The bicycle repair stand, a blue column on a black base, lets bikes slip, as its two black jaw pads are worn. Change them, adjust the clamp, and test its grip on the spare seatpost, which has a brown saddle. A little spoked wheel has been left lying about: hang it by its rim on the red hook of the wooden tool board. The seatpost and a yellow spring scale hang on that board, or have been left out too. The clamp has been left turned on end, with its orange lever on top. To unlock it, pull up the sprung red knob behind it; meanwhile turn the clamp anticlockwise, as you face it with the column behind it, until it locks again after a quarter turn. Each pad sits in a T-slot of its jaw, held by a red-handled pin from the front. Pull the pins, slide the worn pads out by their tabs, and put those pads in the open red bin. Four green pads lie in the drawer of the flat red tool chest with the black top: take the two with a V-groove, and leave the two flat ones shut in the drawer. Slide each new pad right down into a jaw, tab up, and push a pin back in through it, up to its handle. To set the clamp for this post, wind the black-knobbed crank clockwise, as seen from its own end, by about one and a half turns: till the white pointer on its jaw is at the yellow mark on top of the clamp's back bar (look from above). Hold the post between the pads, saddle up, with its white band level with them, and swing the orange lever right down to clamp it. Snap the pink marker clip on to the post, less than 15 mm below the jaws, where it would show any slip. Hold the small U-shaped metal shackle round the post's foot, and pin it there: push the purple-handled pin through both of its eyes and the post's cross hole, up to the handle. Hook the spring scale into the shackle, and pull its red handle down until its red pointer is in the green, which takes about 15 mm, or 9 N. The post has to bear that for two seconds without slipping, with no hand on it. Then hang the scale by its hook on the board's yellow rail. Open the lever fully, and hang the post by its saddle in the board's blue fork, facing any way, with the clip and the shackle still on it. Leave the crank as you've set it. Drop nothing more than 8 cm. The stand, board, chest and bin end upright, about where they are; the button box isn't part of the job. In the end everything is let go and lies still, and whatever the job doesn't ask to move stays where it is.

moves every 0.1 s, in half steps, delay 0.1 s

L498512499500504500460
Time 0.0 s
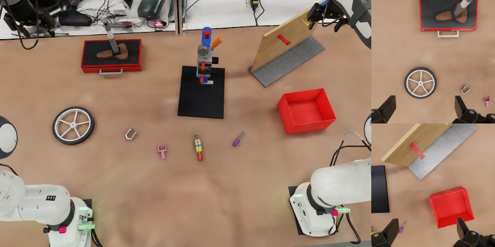C566 R622700432498600503599502489088e632650313 L368699426506600499600494501088e368651309

L495522497500506500460
L490546494502512501460
L486560489502516501469
L485568486502516501479
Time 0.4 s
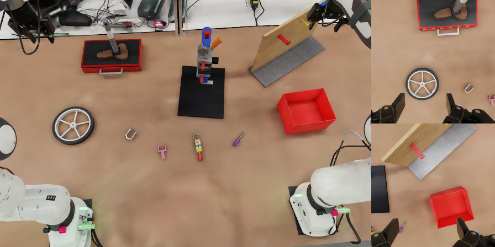C566 R622700432498600503599502489088e632650313 L367705425506600499600494494061e368651307

L484568488503518502489
L484566488503518502500
L485566486502518501500
L484566488502518501500
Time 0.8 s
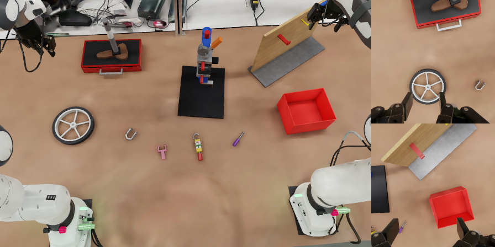C566 R622700432498600503599502489088e632650313 L364720422505600499598495481044e368650303

L484566488502518501500
L487566487503518502500
L486564489503518502500
L484566488502518501500
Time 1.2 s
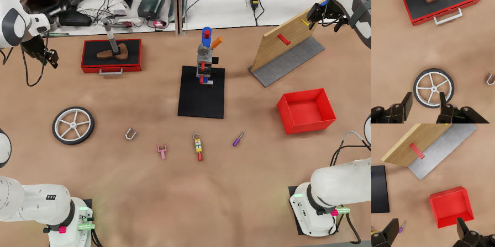C566 R622700432498600503599502489088e632650313 L361734420504600499595496468045e368649301

L484566488502518501500
L483566490502518501500
L485568491502518501500
L485568491502520501500
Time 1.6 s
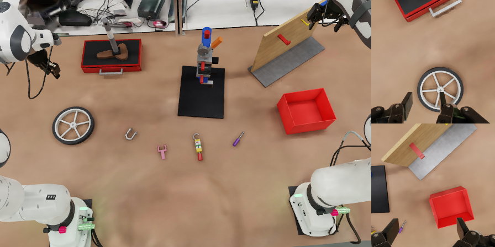C566 R622700432498600503599502489088e632650313 L358748417503600499589497455045e367649301

L485566491502520501500
L486566489502518501500
L485566491501518503500
L485568491501518503500
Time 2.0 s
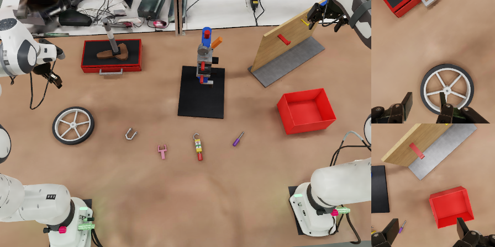C566 R622700432498600503599502489088e632650313 L355762415502600499582498442045e366650304

L486566492502520501500
L485566491502520501500
L483566490502518501500
L485566491502518501500
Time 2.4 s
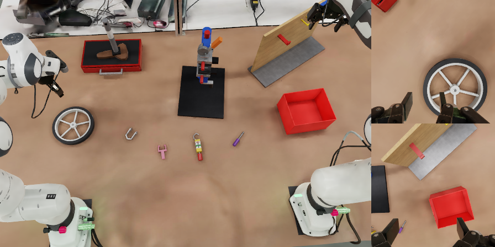C566 R622700432498600503599502489088e632650313 L352776413501600499572499431045e366651308

L485566491502520501500
L485562491502518501500
L487552495502514501500
L490538497500512500500
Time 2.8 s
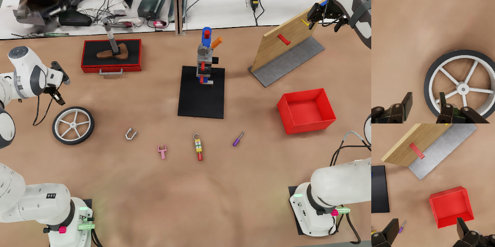C566 R622700432498600503599502489088e632650313 L349790410501600500563499422045e364653314

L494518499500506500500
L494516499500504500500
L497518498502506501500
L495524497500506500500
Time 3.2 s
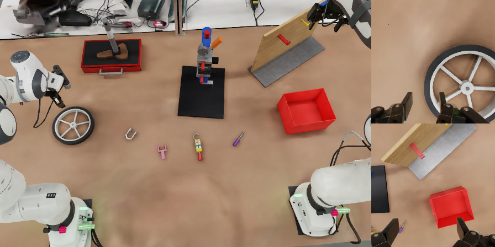C566 R622700432498600503599502489088e632650313 L348795410501600500558499419045e364655317

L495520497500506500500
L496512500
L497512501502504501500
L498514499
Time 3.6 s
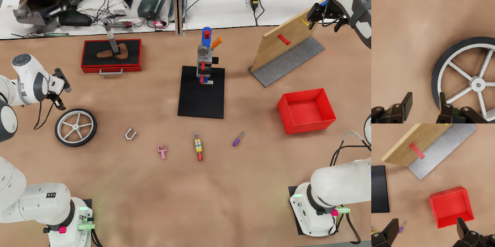C566 R622700432498600503599502489088e632650313 L347798409500600500555499417045e363656319

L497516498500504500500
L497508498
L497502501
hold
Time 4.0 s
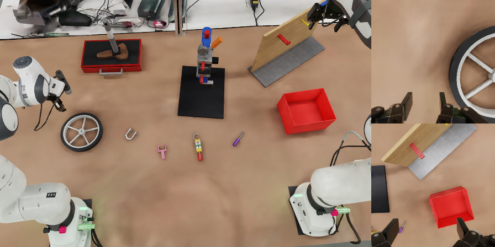C566 R622700432498600503599502489088e632650313 L346801409500600499554499416045e363656321

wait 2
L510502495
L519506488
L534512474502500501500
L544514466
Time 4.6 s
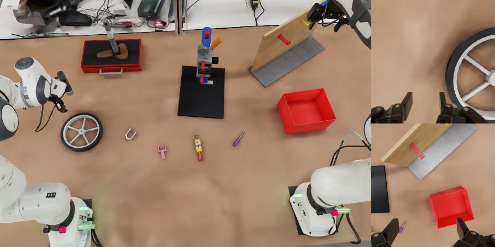C566 R622700432498600503599502489088e632650313 L349802407500600500553499415045e363656320

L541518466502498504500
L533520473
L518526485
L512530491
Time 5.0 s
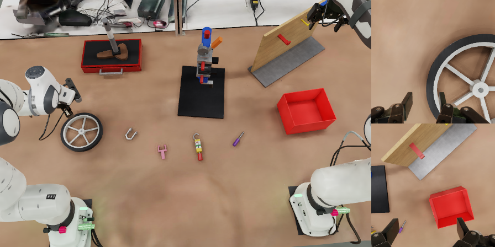C566 R622700432498600503599502489088e632650313 L357806401499600501554501416045e365655319

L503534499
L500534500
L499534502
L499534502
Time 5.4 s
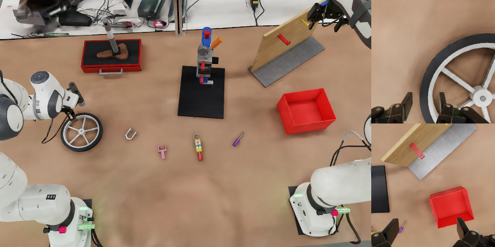C566 R622700432498600503599502489088e632650313 L358812400499600501554501416045e365657323

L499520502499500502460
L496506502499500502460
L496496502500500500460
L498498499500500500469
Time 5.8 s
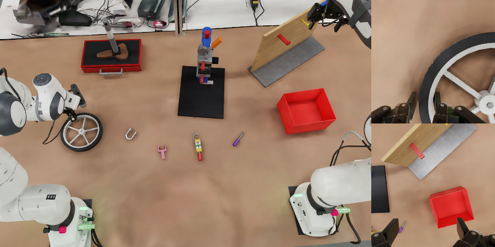C566 R622700432498600503599502489088e632650313 L358816400499600500554501416027e365659327

L499500497500500500478
L501500498500500500479
L501500498500500500479
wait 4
L500492500
L500484500
L500462500
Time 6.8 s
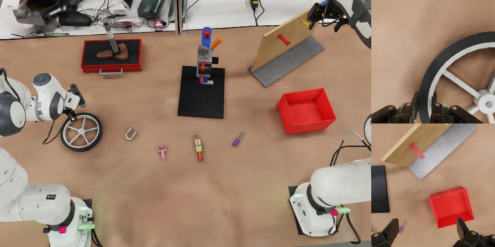C566 R622700432498600503599502489088e632650313 L358815400499600501554501416021e365659325

L500446500
L500432500
L499432497
L501462498
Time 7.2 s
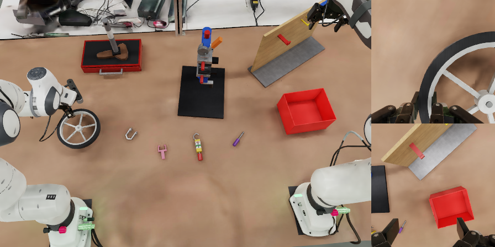C566 R622700432498600503599502489088e632650313 L358804400498600501554501416021e366655317

L501490498
L500508500
L500502504
L500498504
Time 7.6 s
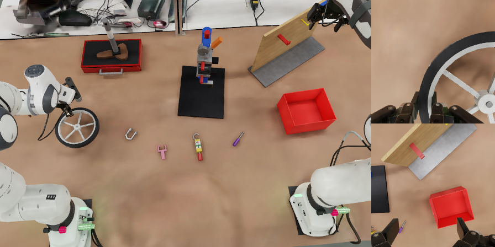C566 R622700432498600503599502489088e632650313 L358801400498600500554501416021e366653314

hold
hold
hold
hold
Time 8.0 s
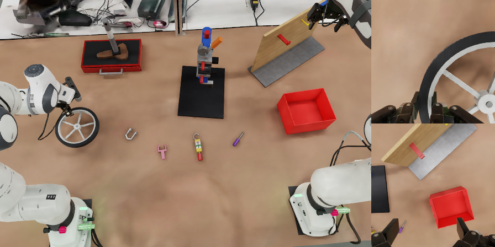C566 R622700432498600503599502489088e631650313 L358801400499600500554501416021e366653314

R492506493501502498460 L511498497
R485510486503502499460 L522496495500496500490
R471522471507504497460 L547492491502492501490
R461530460508506495469 L564488487502490501490
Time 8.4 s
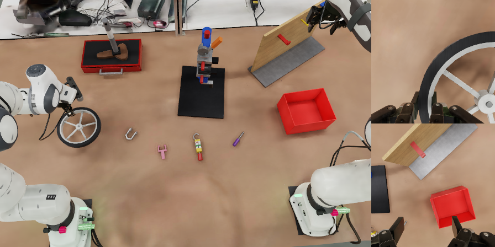C566 R620702430499600504599502488070e631649310 L361800400499600500555501417021e367653313

R455536454508506495479 L570488484501490503490
R457536458508506495489 L566488484499488502490
R462536458508506495500 L564488487501488503490
R457536458508506495500 L567488486502490501490
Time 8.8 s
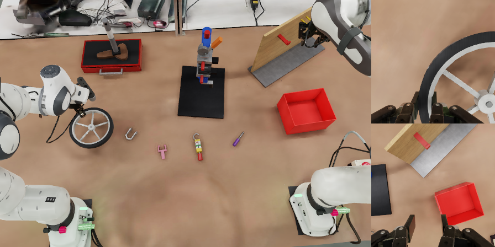C566 R611708422502600509599499484044e630649298 L375798397498600500562501421021e370652310

R456534457508506495500 L566490484502490501490
R459534459509506496500 L566488484500488500490
R459534459509506496500 L567488486500488500490
R458534456508506495500 L569488486500488500490
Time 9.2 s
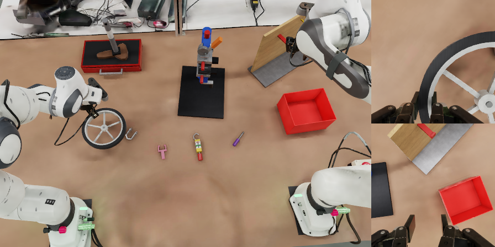C566 R601715413505599514598498480044e630649288 L390796394498600501568502427021e373651307

R457534458508508495500 L567488486502488501490
R458534461510508495500 L567488486502488501490
R459534459510506495500 L567488486502490501490
R458534456510506495500 L567488486499490502490
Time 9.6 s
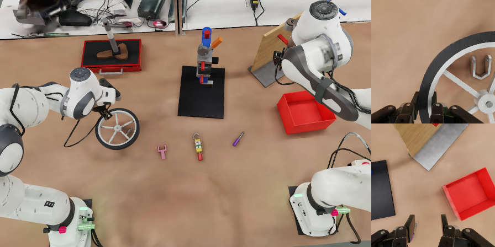C566 R592722404510598519597495475044e629651279 L404793391498600501574503432021e375650305

R459532459510506495500 L567488486500488500490
R459534459512506496500 L567488489500488500490
R459534459512506496500 L567492489500488500490
R459534459512506496500 L568492487500488500490
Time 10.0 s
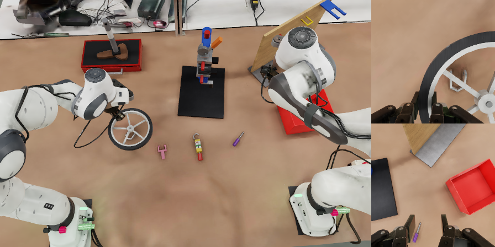C566 R583729395514596526595494470044e628653271 L418791388498600501579503439021e378650304

R459534459510508495500 L570490488500488500490
R458532461512508496500 L567490486500488500490
R458532461513506494500 L567490489500488500490
R459532459513506494500 L567490489500488500490
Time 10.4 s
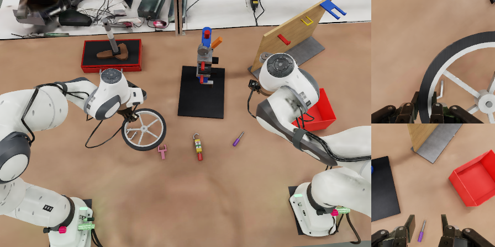C566 R574736386519593532594493465044e627656265 L433789385498600501584502446021e381651305

R459534459512506496500 L568490487500488500490
R458532461512506496500 L567490489500488500490
R458532461512506496500 L567490489500488500490
R456532460513506494500 L566490491502488501490
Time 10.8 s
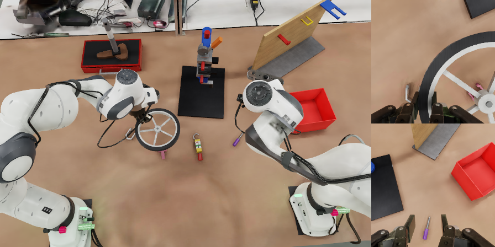C566 R565743377523589539592493461044e625658261 L447786382498600500588502453021e384652307

R460532462515506495500 L569490490502488501490
R460532462515506495500 L567490489500488500490
R457532463514506497500 L567492489500488500490
R457532463514506497500 L566490491500488500490
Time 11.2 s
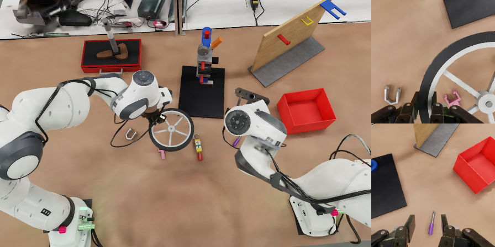C566 R556750369528584547590494457044e622660259 L462784379499600500592501461021e389654310

R457532463515506495500 L569490490500488500490
R457532463515506495500 L569490490500488500490
R455532462515506495500 L566492491500488500490
R455532462515506495500 L567492489500488500490
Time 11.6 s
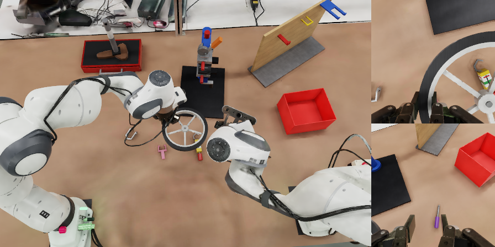C566 R546757360532578554588496453044e616662257 L476782377499600500595500470021e393657314

R476518478509504496500 L540494496502492501490
R478514482507502497500 L534494497502494501490
R478514482508504498500 L535494496500492500490
R473522472509504496500 L546494493500492500490
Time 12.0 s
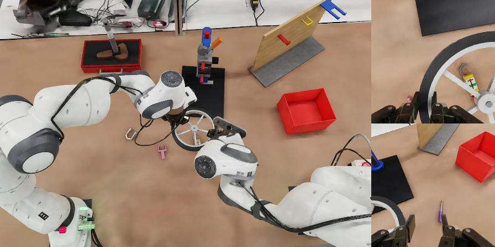C566 R540761355535573558587498451044e611665255 L486780375500600500597500475021e397659316

R486512485507502497500 L525498497
R488508493503502499500 L516498500502496501490
R487508490503502499500 L516498500
R485512486505502499500 L524498498501496498490
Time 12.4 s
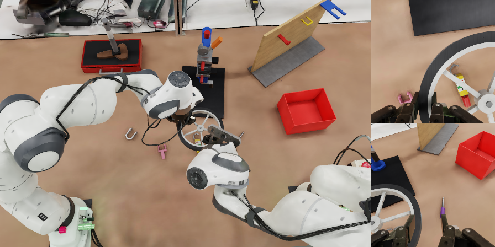C566 R537764351537570561586499449044e607667253 L491779374500600499598500479021e400661318

R491508488 L520500498
R492506493503502499500 L513498501
R491506492 L514498499502496501490
R491506492504502498500 L517498499
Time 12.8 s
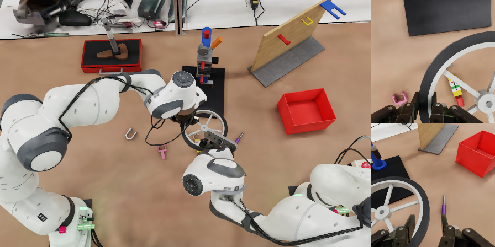C566 R534766349537568563586500449044e605669252 L495779373500600499598499481021e401662318

R492508490 L516500500
R496504495 L509500501
hold
hold
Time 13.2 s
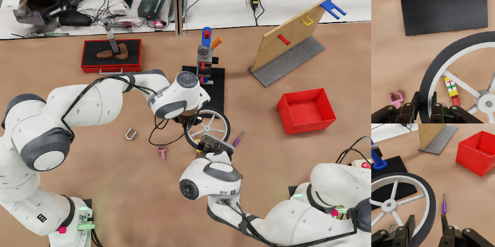C566 R533767347538567564586500448044e603671251 L497779373500600499598500482021e403662319

hold
hold
hold
hold
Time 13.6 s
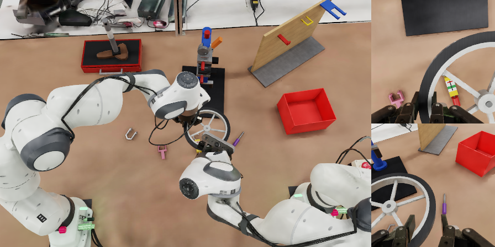C566 R533767348539567563586500448044e603671251 L497779373500600500598500482021e403662319

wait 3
R504508505503502499500
R509516512
R516526524504502498500
R516528528
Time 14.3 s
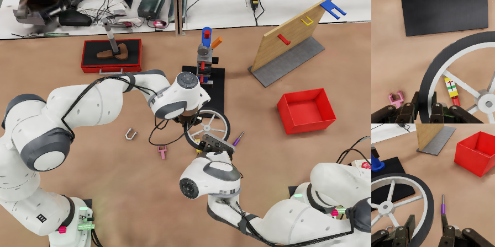C566 R535769349540566564585499447044e602671251 L497779373500600500598500482021e403662319

R511522521503502499500
R507516516
R506514513
R507514516
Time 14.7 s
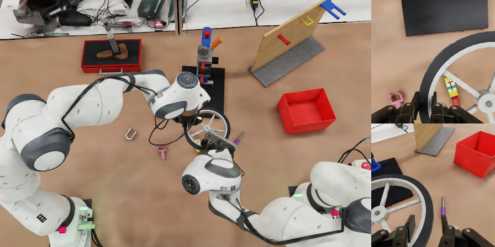C566 R537773353541565564584499446044e599673251 L497779373500600500598500482021e403662319

R504510512
R501508510
R504508509
R506512513
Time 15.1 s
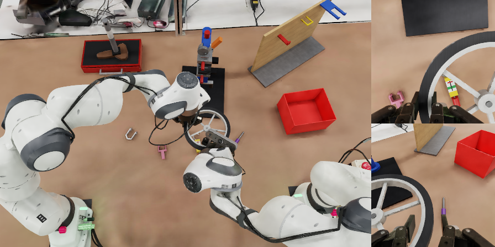C566 R538775354541565564584499446044e598673252 L497779373500600500598500482021e403662319

R506512513
R502508508
R500502504502498501460
R499500502502498501460
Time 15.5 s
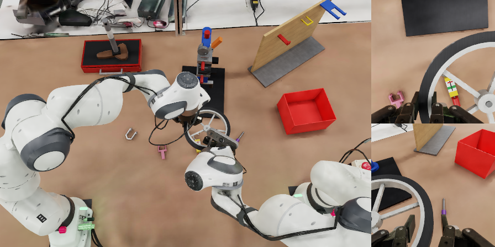C566 R539776356541565564584499446043e597674252 L497779373500600500598500482021e403662319

R501500503503500499460
R501500503501500498469
R502502501501500498476 L495500504
R502502501500500500476 L496500502
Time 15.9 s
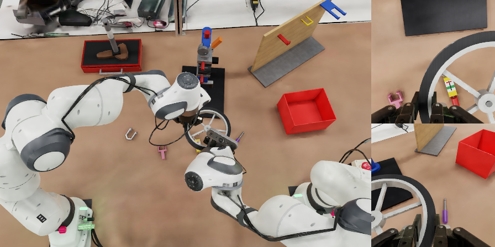C566 R539776356541565564584500447024e597674251 L498779372500600500598500482021e403662319

R503502499500500500476 L498500503
hold
hold
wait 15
L498500503500498500523
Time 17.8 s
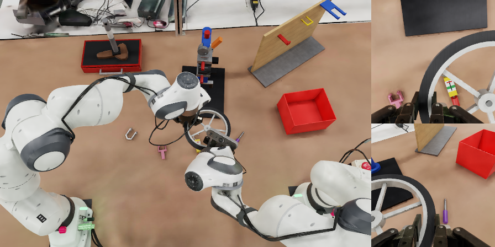C566 R539776356541565565585500447024e597674251 L498779373500600500598500482021e403662319

L498500503500498500523
L498500503500498500523
R498498499500500500478 L503500499500500500515
R493496503502500501479 L504484493498500499506
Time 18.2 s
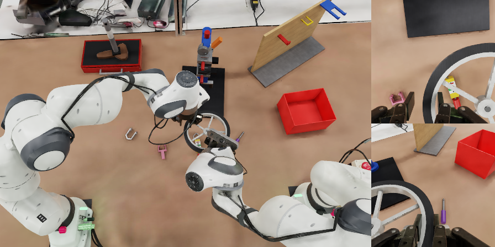C566 R540777356541565564585499447022e597674251 L497779374500600500598500482042e402662319

R497496505500500500479 L504468493
R498498503 L497442501500498500500
L493432503500496500500
L496454502
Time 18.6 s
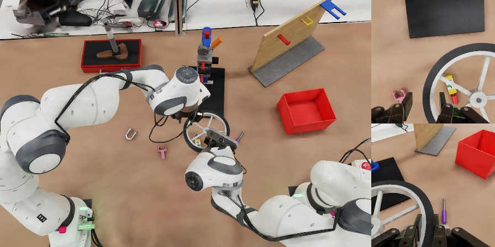C566 R539777356541565564585499447022e597674251 L497770374500600500599500483044e401661317

R509492505499502506490 L484478511497490498490
R518486509496506511490 L475490522497484498490
R537472515487510522490 L460496536498480499493
R547464519483512529490 L455506536498476499500
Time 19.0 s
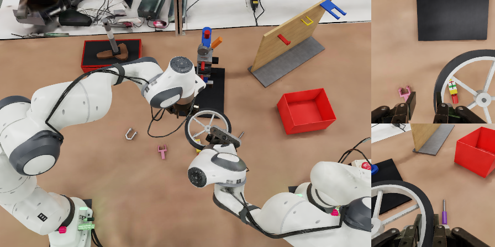C566 R542774358539568562582503443022e600672252 L492764378500600499600500492034e398659315

R534474513489506519490 L475514518498486499500
R532478510490504517490 L476514525499486497500
R537470513489510526490 L468512530498478499500
R537472515489508522490 L470512526498484499500
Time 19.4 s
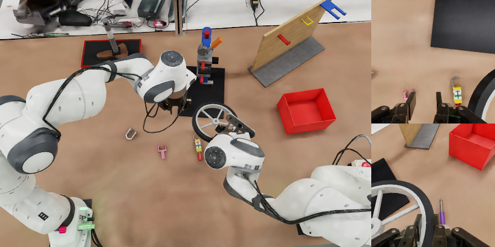C566 R549768361531579552577511437022e611665255 L485766384501600498600500506034e396658316

R537474515488506521490 L470514526499486497500
R534470513487510525490 L471514525499480497500
R533470515489506522490 L470512526498484499500
R534474513490506520490 L469512528498484499500
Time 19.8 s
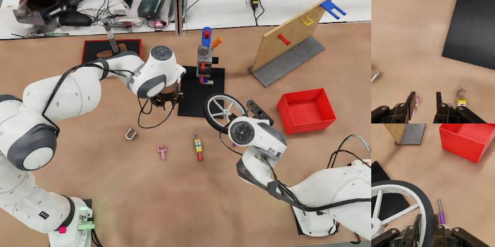C566 R558762365521588543569517430022e622662255 L477769391501600498598499518034e394658317

R536470514489510526490 L472512527499480497500
R535470516489506522490 L473512526499486497500
R533476515488508521490 L471514529499484497500
R535472516487514525490 L470514531498478499500
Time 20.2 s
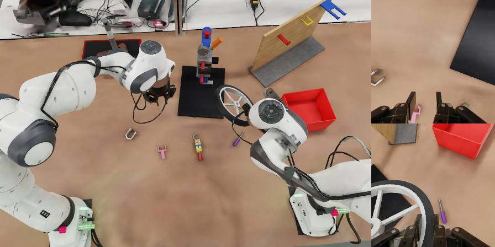C566 R565756369509593535561522424022e630662253 L470771397503600497595498530034e392658319

R534474518490508520490 L475514527500484500500
R532478517492508521490 L471514529498484499500
R530478520490514524490 L471514529498478499500
R552466541488518532490 L452518546498474499500
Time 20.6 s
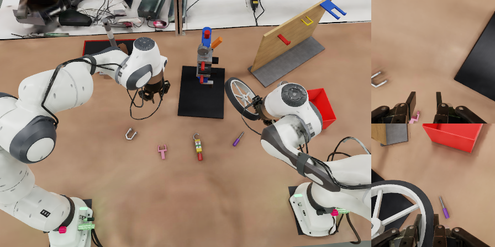C566 R571751373497596528550525417022e634662253 L464773403503600497590499543034e391659321

R551472540488518532490 L452522548500476500500
R542478539491518530490 L460520544500476500500
R543480542491520530490 L458518543500474500500
R543482549491522530490 L452518546500474500500
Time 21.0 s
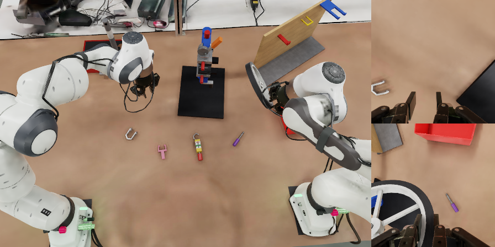C566 R582746381479595522530528409022e636661255 L453777412503600497580500559034e390661324

R542482551491522530490 L455518543500476500500
R539484551492524528490 L460518544500476500500
R542484551494524529490 L457518544499474497500
R539490551495524527490 L454520545499474497500
